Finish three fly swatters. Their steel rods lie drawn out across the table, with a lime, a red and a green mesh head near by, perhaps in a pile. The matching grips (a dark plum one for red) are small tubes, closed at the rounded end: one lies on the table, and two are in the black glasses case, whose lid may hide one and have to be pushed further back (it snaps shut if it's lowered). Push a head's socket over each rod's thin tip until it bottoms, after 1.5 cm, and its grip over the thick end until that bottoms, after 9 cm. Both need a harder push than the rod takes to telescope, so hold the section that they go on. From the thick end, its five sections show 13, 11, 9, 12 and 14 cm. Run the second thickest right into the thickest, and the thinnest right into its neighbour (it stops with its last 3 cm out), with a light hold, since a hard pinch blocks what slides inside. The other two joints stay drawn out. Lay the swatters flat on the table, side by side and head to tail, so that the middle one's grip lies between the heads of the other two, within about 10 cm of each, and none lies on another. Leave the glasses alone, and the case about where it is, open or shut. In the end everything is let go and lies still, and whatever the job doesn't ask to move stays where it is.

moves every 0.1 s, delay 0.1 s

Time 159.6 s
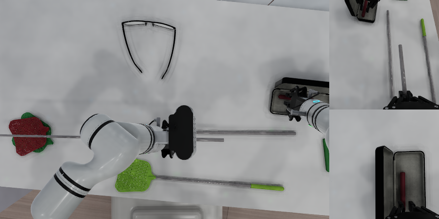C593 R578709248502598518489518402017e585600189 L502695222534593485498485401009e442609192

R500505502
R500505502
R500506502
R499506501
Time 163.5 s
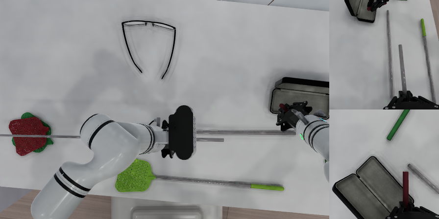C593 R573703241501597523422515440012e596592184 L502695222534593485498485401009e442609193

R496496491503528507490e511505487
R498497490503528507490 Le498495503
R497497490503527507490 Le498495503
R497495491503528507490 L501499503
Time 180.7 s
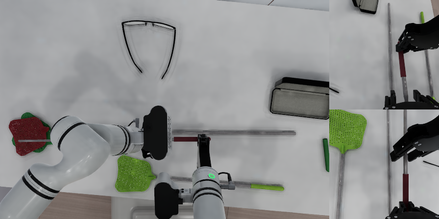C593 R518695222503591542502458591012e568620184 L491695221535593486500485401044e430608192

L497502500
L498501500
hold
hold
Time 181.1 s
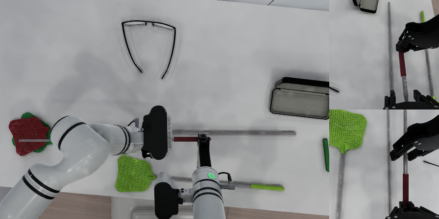C593 R518695222503591542502458591012e568620184 L491696221534593486500485401045e430608192

hold
R504501499 L499501499
R507501499
R515503498498500501490 L498502499
R520505497497501502490 L498503498500500501500
R531508496495502502490 L496505497501501502500
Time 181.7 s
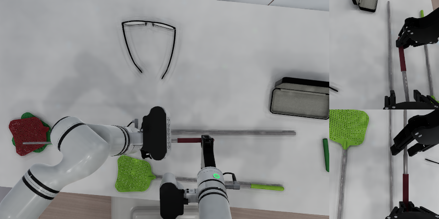C593 R521696222502592540501460592012e572619183 L490696221534593486500485401045e429608192

R535509494494501502490 L496505496501502502500
R543510493494502502490 L495505496500502502500
R545511493493502503490 L495504497500501503500
R547511493493502503490 L495504497500501503500
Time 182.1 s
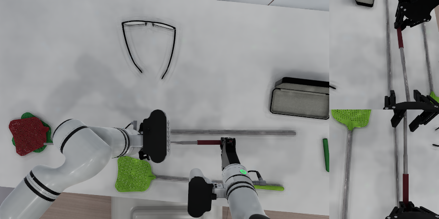C593 R535700219500595531503469595012e585616178 L488698220530594486499486401045e429608192

R547511493494503503490e533490475 L496503497500502502500
R547512492493503502490e528490475 L495502497500502502500
R547512491493503502490 L495502498500502503500
R546510492493502503490 L496501500500502503500
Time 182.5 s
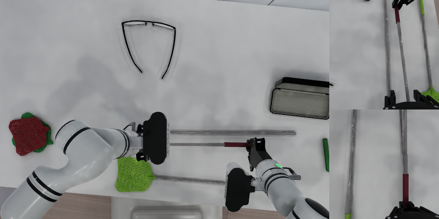C593 R553704217497598522505479598012e598612170 L486700219526595485497485401045e430608192

R547511492493502503490 L496501501501502503500
R546510493493503503490 L496500501501502502500
R544510492493503503490 L496500502500502502500
R541509493494503502490 L497499503500502503500
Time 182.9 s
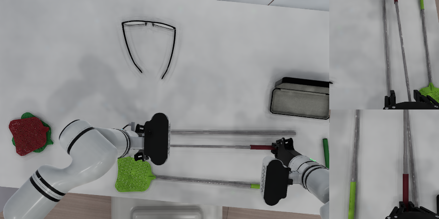C593 R572709214493599511506490599012e605607165 L484700219522596485495486401045e431607193

R538509493494503502490 L498499503
R530507495495502502490 L499499502500501501500
R524505496497502502490e499504498 L498499502500501501500
R514503498498501501490e498505498
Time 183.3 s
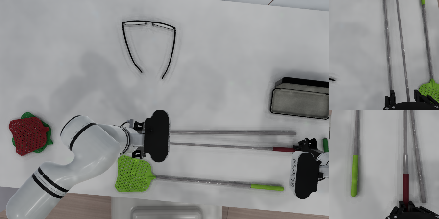C593 R586713212492600503508498600012e606606164 L482700220519597485494486401045e433606193

R509503497 L501499501
R503501499
hold
L502500499
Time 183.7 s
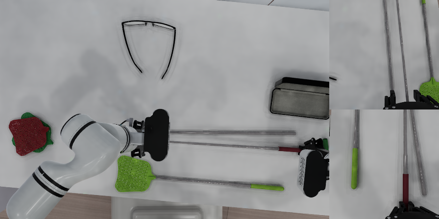C593 R590714212491600501509499600012e605607164 L482700221519597485494486401045e433606194

L502500499
hold
hold
hold
L501500499500500501460
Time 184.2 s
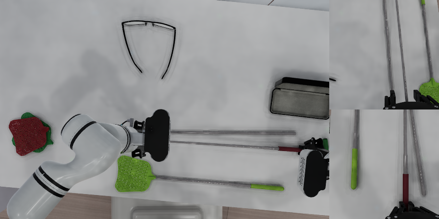C593 R589713212491600502509499600012e605607164 L482700221519597485493486401045e434606194

L502500499500500501460
L501500499500500501467
L499500500500500501486
hold
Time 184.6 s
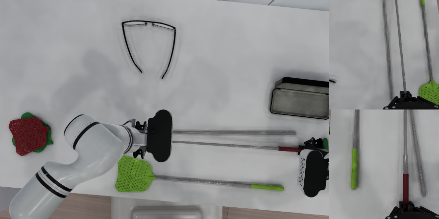C593 R589713212491600502509499600012e605607164 L483699220519597484493485401005e434606194

hold
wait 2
R500500500500500500517
R500500500500500500517
R500500500500500500514
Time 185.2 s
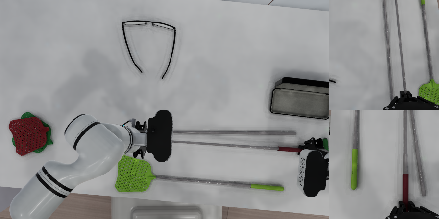C593 R589713212491600502509499600019e605607164 L483699220518597485493486401004e434606194

hold
hold
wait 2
R500497500
R501493500
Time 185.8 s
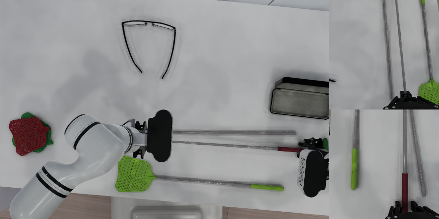C593 R589713212491600502509499600027e606606164 L483699220518597484493485401005e434606194

R496487500
R491482501501501501500
R475484503504500501500
R463488503506501500500
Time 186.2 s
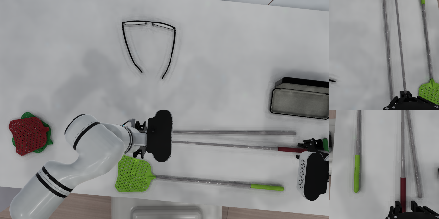C593 R586708212490599503510498599027e607604163 L483699220518597484493485401005e434606194

R452491504507500501500
R451493505507499501500
R446494506507499501500
R444493506508499501500
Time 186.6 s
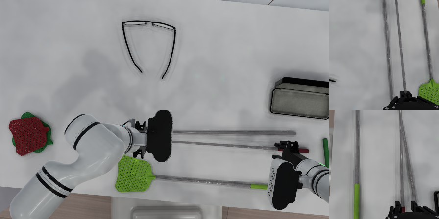C593 R567704213489599513512489599027e606606163 L483699220518597484493485401005e434606194

R443492507508499501500e481525508
R444493506507499501500e476528509
R442492507508499502500
R442492506508499502500
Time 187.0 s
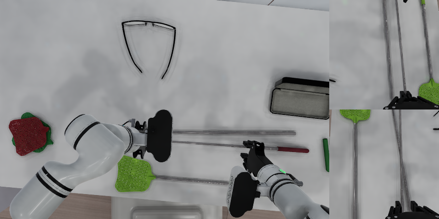C593 R545701215487596524513478597027e598615166 L483699220518597484493485401005e434606194

R443492505507499501500
R441491505508499501500
R440491505508499502500
R440491505508499502500
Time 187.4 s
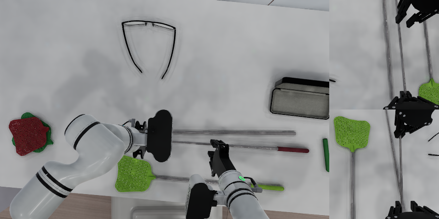C593 R523697216486593534514468594027e584623171 L483699220518597484493485401005e434606194

R446493506507499501500e455513512
R450495505506499501500
R465501505504499501500
R476506505
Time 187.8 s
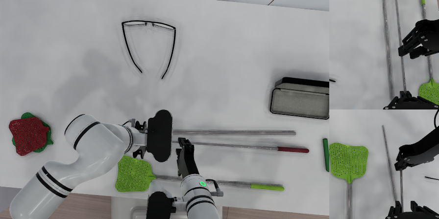C593 R503695218484589542515460590027e568628175 L483699220518597484493485401005e434606194

R487510507e491490516
R489510506e493486519
R495506506
R497504504
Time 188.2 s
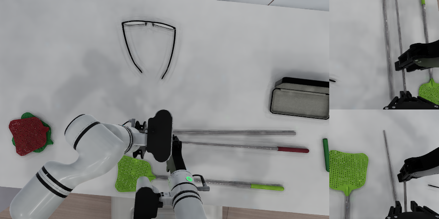C593 R497699220483589543515459590027e563626179 L483699220518597484493485401005e434606194

R498503501
R498501499e498494507
R498501499e498494507
hold
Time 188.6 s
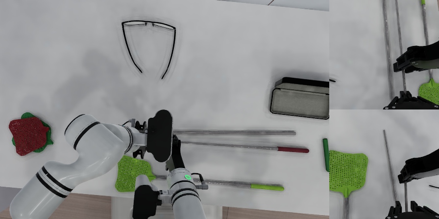C593 R497700221483589543515459590027e563625180 L483699220518597484493485401005e434606194

hold
hold
R500500500500500500472
R499501500500500500472
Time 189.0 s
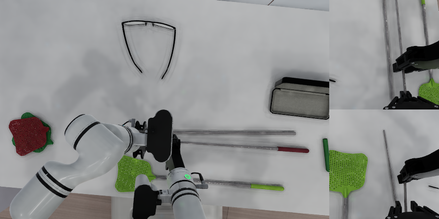C593 R497700221483589543514459590022e563624181 L483699220518597484493485401005e434606194

R499501500500500500484
Re498495506
Re499495505
hold
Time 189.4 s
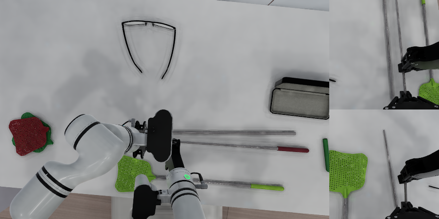C593 R496700221483589543514459590004e563623182 L482700220518597485493486401005e434606194

hold
hold
L500500500500500499516
L500500500500500499516
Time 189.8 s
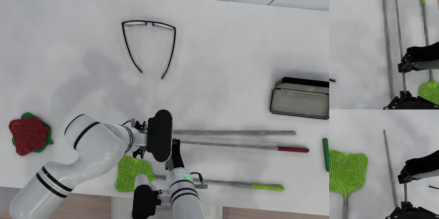C593 R496700221483589543514459590004e563623182 L482700220518597485493485401006e434606194

L500500500500500500513
hold
hold
hold
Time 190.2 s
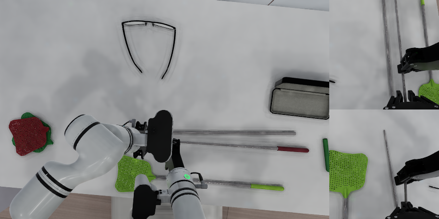C593 R496700221483589543514459590004e563623182 L483699220518597484493485401019e434606194

hold
L495498501
L492496502
L483490504
L477486504
L466488505501498500500
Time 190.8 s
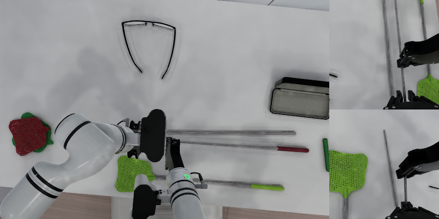C593 R496700221483589543514459590004e563623182 L478697221518597485493486401019e430605194

L461492505501496500500
L451499505502493500500
L446504504503492499500
L440508503503491499500
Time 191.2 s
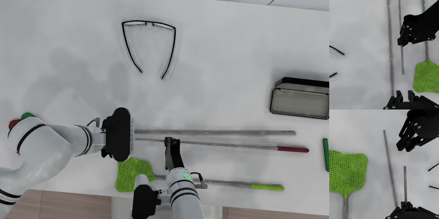C593 R496700221483589543514459590004e563623182 L462695222520597488499488401019e416604190

L440508504504491499500
L441507503504491499500
L442507503503491499500
L442507503503490499500e476504473
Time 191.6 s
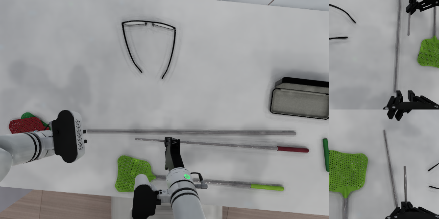C593 R496700221483589543514459590004e563623182 L438698223522598496511493401019e400604179

L442508503504490499500e479505474
L442509501503490499500
L442508502503490498500
L454508503503492498500
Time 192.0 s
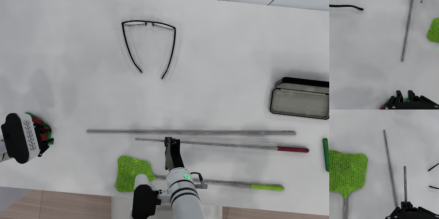C593 R496700221483589543514459590004e563623182 L414701223524597504523498403019e393605169

L464510501501493499500
L483508501501496499500
L496507501
L503504501
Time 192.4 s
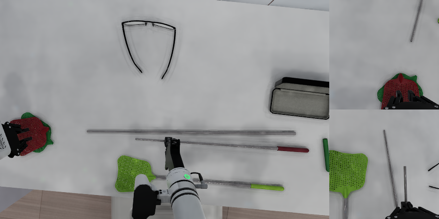C593 R496700221483589543514459590004e563623182 L401704223524597508531500405019e391605167

L502502500
L503500501
L503500501
L502500501
L502500501
hold
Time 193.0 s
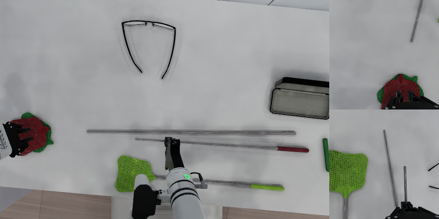C593 R496700221483589543514459590004e563623182 L401705223524597508531500405019e392606167

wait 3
L503501501
L506502501
L512505502
L516507503
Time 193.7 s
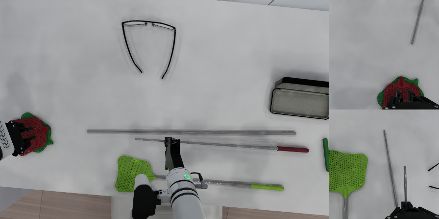C593 R496700221483589543514459590004e563623182 L404706224524597508531500405019e392606168

L520508504
L520508504
L514506503
L509504502
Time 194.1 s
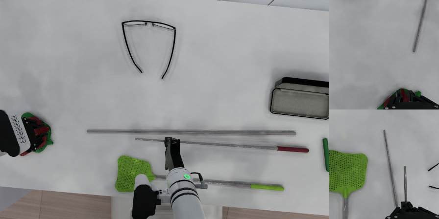C593 R496700221483589543514459590004e563623182 L411708226525597508531500405019e395608169

L503502501
hold
hold
hold
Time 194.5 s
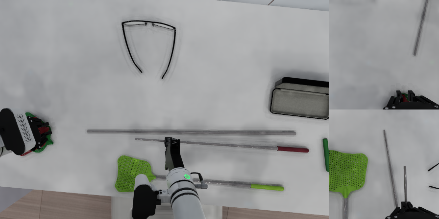C593 R496700221483589543514459590004e563623182 L413709227525597508531500405019e396609170

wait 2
L499501499
L500503499
L501505499
L501506499
L500505500
L501504501
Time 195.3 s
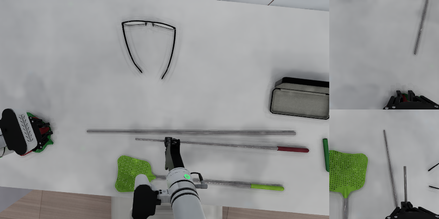C593 R496700221483589543514459590004e563623182 L412711226524597508531500405019e396610170

L502505501
L502504500
L501503499
L501502500
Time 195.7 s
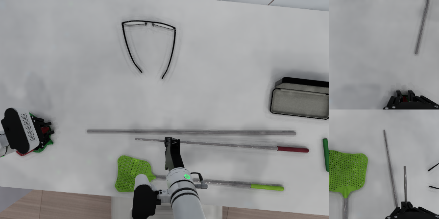C593 R496700221483589543514459590004e563623182 L413712227524597508531500405019e398611171

L500503500
L500502500
L501501500
L501501500
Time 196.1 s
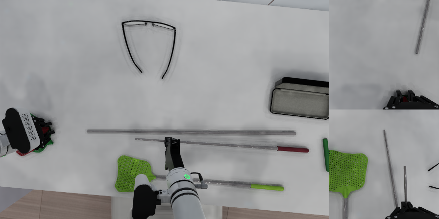C593 R496700221483589543514459590004e563623182 L413713226524597508531500405019e398611171

L501502500
hold
hold
hold
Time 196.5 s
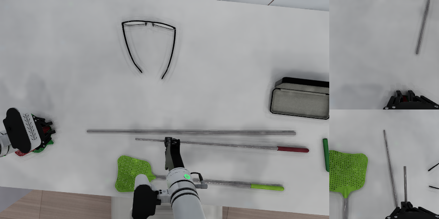C593 R496700221483589543514459590004e563623182 L413714227524597508531500405019e398611171

hold
L501500500499501499481
L502500500499501499481
L502499501500500499489
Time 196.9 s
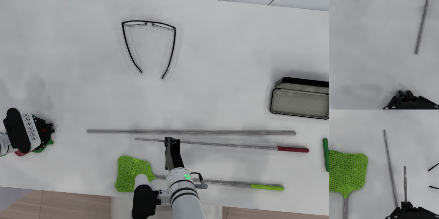C593 R496700221483589543514459590004e563623182 L413714226525597507530500405011e399611172

L501500500500500500490
L501500500500500500490
hold
hold
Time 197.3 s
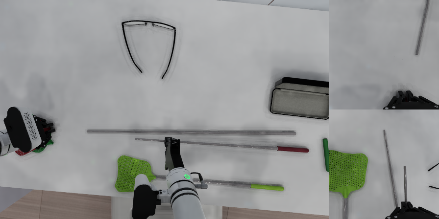C593 R496700221483589543514459590004e563623182 L414714227525597508530500405011e399611172

hold
L500496500
L500493500
L499485501
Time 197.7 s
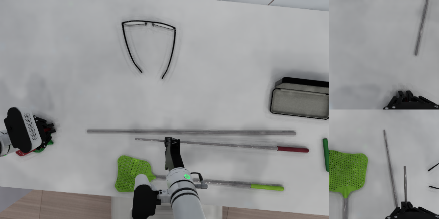C593 R496700221483589543514459590004e563622183 L414713226525597507530499405011e398611172

Re499491508 L498479500
Re499490510 L503476500500502501490
L507477499499503501490
L523481497498506501490
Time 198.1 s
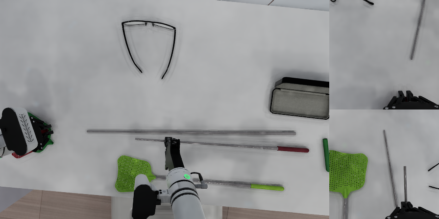C593 R496700221483589543514459590004e562621184 L416705226525597506529499404011e395608171

L536485496497508502490
L548488496497511501490
Re498491508 L551490495497512501490
Re498490509 L553490494496512501490
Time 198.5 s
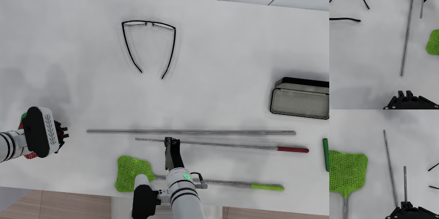C593 R496700221483589543514459590004e562620185 L431700225524597499518494402011e398606176

L554489495496512501490
L554489495496511500490
L553490494496511500490
L549493494497509500490
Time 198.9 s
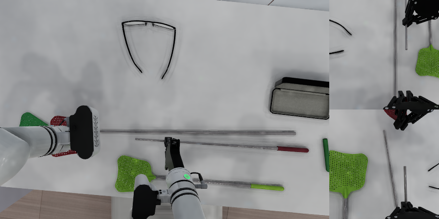C593 R496700221483589543514459590004e562618186 L452695223522597489502489401011e409605185

L546495494497508500490
L533499495498504500490e527504508
Re498494505 L526501496e519506503
Re498493506 L513502497
